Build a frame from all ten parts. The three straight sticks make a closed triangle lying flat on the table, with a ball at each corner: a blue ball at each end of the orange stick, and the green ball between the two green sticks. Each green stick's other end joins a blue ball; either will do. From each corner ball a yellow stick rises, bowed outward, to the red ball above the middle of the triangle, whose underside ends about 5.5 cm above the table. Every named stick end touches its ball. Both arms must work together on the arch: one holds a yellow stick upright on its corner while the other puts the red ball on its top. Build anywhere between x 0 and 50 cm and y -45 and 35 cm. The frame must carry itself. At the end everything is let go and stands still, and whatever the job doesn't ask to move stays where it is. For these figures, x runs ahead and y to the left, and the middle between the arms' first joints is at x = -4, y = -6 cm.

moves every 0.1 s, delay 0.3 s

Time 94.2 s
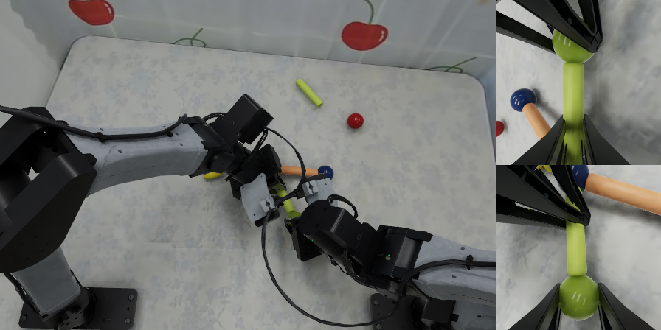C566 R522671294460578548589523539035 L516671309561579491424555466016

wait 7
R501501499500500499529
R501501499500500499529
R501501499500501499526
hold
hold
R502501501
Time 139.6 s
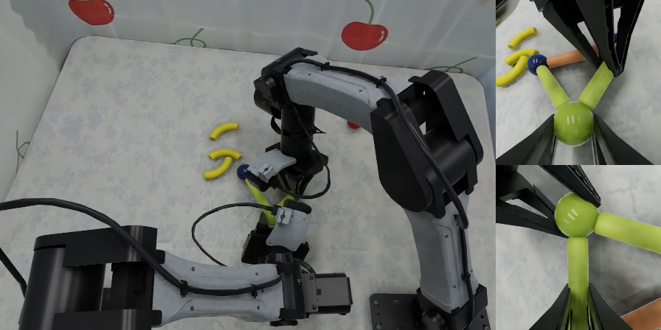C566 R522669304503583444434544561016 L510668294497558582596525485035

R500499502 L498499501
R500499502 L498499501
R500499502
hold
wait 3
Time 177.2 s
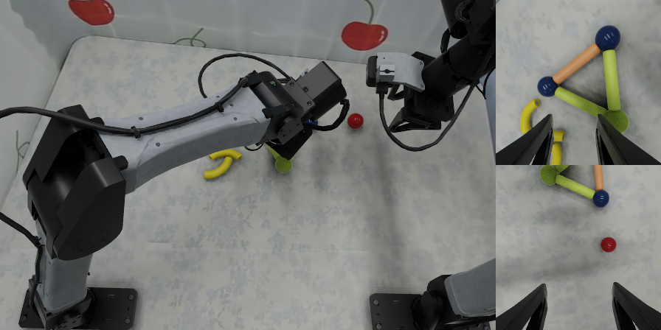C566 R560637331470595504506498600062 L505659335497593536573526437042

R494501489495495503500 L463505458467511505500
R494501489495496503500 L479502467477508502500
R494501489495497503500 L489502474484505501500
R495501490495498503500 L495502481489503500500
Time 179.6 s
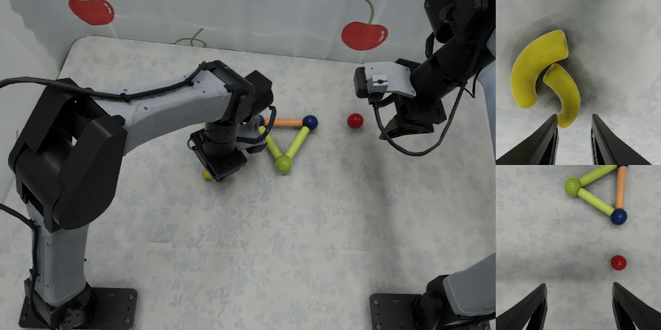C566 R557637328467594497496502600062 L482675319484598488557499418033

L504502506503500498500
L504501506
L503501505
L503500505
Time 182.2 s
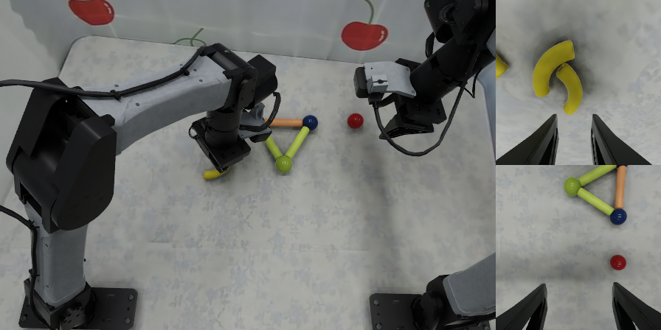C566 R557637328467594497496502600062 L484665322486599490557500418033

L500502499
L500502500
L500502500
L500502499
L500502500
L500502500
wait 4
L500502500
hold
hold
hold
L498510499
L497518498
L496526498
L498527500
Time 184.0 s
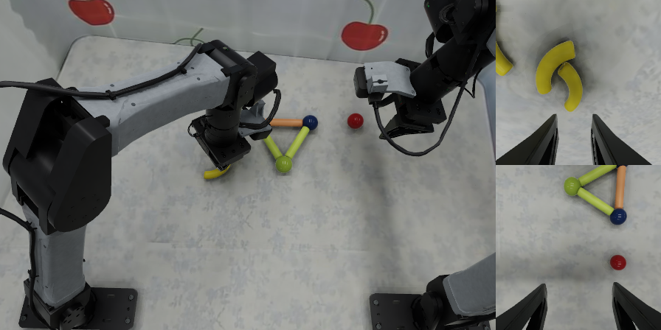C566 R557637328467594497496502600062 L484665322486599491557500418033

L501524502
L501523503
L500522502
L500520501
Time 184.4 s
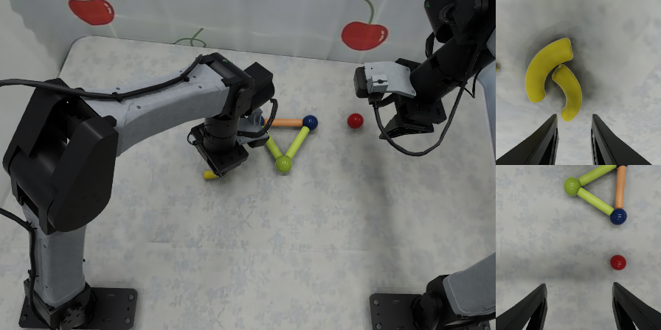C566 R557637328467594497496502600062 L483671321486599490557500418033

L499515501
L499511500
L498508499
L497508499
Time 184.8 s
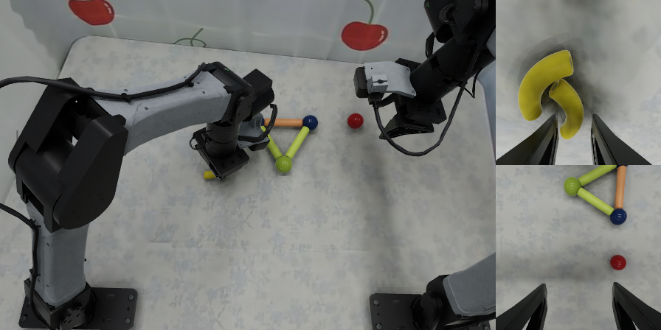C566 R557637328467594497496502600062 L483675321487599491557500418033

L497507498
L497507498
L497506498
L498505499
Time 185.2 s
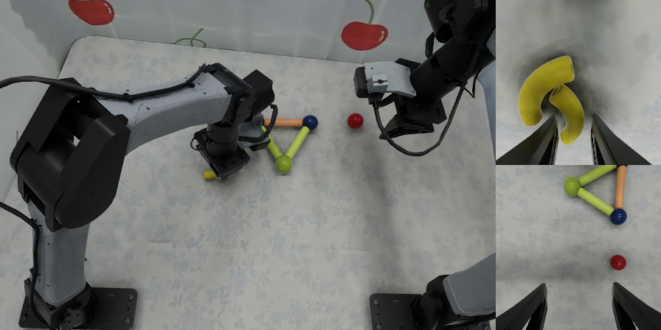C566 R557637328467594497496502600062 L484676322487599492557500418033

L499502500
hold
hold
hold
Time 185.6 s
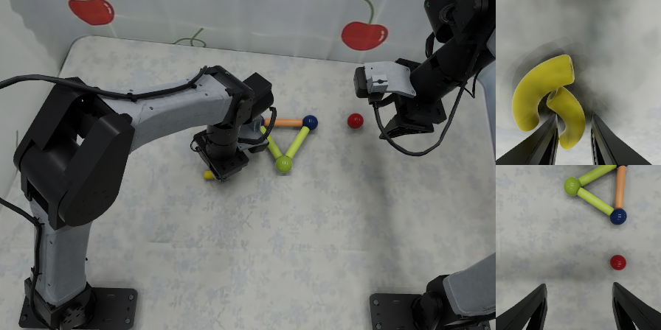C566 R557637328467594497496502600062 L483677321486599490557500418033

R500500500500500500479 L500500500500500500467
R499500500500500500479 L500500500500500500467
R499500500500500500488 L500500500500500500484
L500500500500500500484
L500500500500500500484
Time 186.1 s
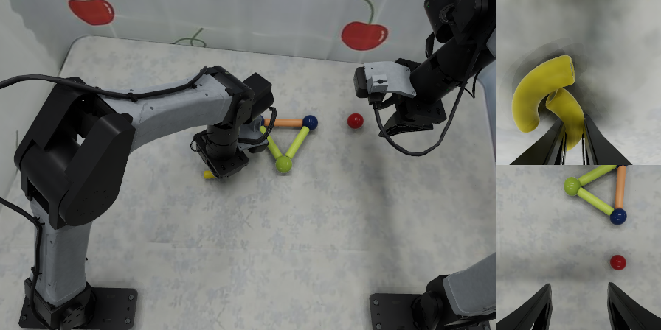C566 R557637328467594497496502600042 L483677321486599490557500418018

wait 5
L502479502502500499490
L505458505504500497490
R489504506 L499435501508497494490
R478508511500501499500 L493417497512494491490
R456517519 L481413489517490489490
R441526524499502498500 L472423482518485488490
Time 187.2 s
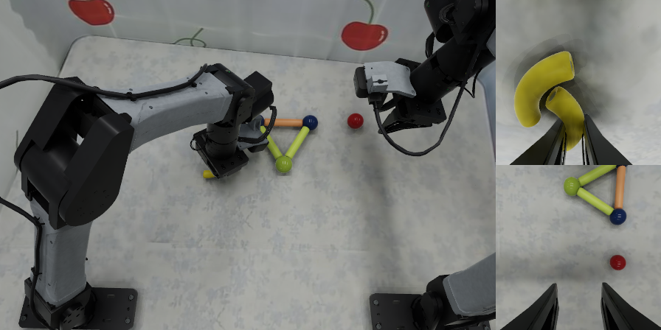C566 R556637328467594497496501600042 L483673322487599491557500418018

R431531524499504498500 L465443477517482489490
R427532522500506498500 L466454478517480488490
R427530517501507499500 L468462480518480486490
R426530513501508500500 L470465483520479484490
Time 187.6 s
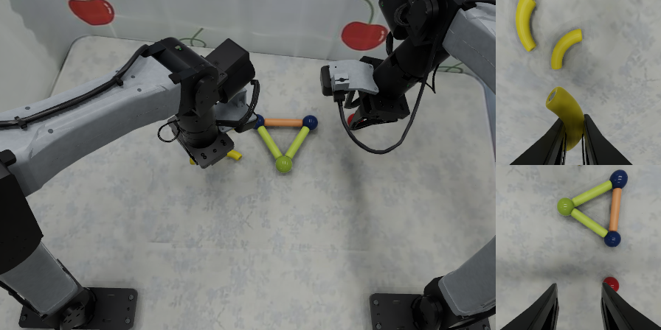C566 R539643333468595496492502600042 L476649317500600507565506424018

R426531506501508501500 L472470484520479482490
R425531501501508501500 L473474485520479481490
R430530495501508501500 L477483488518480482490
R435528493501507502500 L480490491516481484490
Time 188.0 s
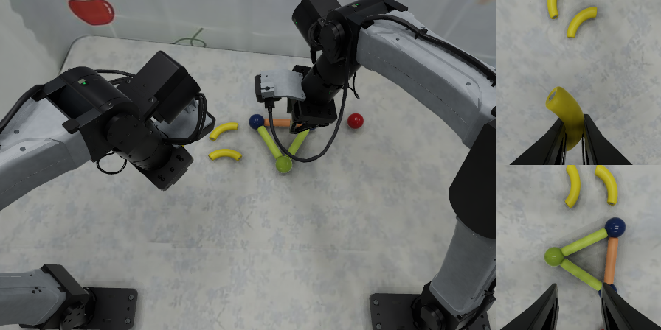C566 R514652335469595496493502600042 L464640307509597523578507437018

R451523495501507502500 L487496497512484488490
R463518498501507502500 L492499502509487490490
R479512503501506501500 L498496507507491493490
R490507506501504501500 L501493508507493494490
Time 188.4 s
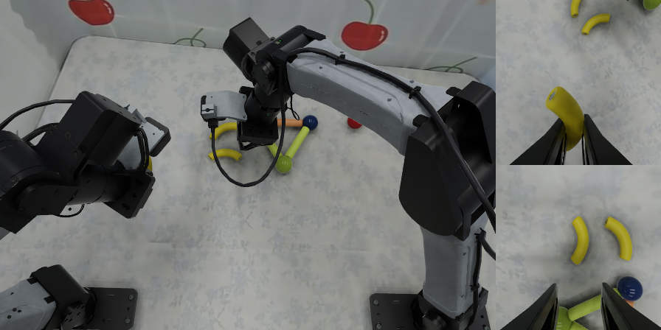C566 R493660329469595496495502600042 L456638300517591537587504451018

R496506507501503500500 L503490509507495495490
R498506506 L503490508506496495490
R499507505 L503490507506497496490
R499508505 L503490507506498496490
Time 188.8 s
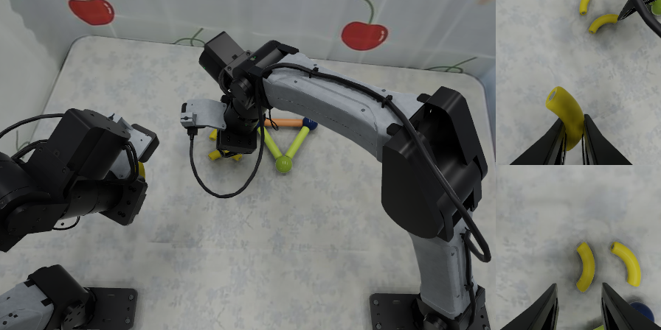C566 R488661328468595498498502600042 L454640300517590539590502457018

R500507503 L502491506505498497490
R500505503 L502494504503499498490
R500502502 L501497502
L501498501
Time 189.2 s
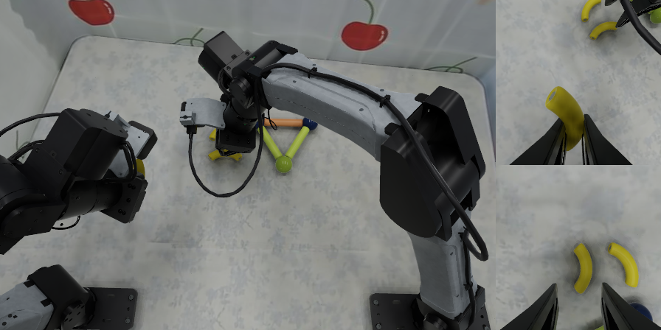C566 R487663329468595499500501600042 L455638301518588543591501458018

hold
hold
hold
R499509503
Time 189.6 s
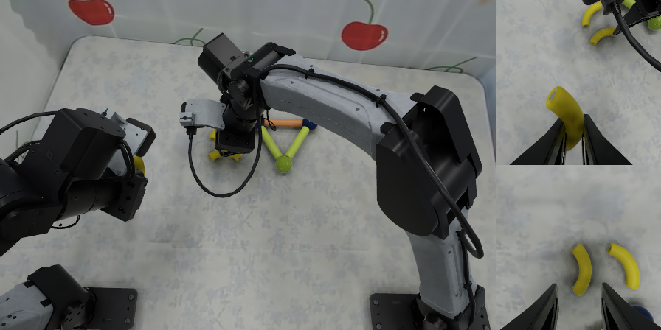C566 R487663329468595499500501600042 L455638301519588544591501459018

R497519506
R496527506499501500500
R497531505
R498526502
R500523499
